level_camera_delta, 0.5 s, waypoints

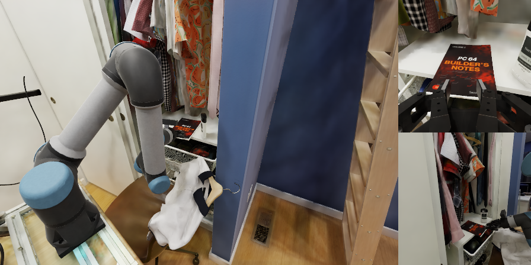R -129 579 864, 20 44 87, 97 1 -23, 39. Camera 636, -1 56 83, 100 1 0

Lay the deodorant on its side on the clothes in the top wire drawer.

R530494486502496499501
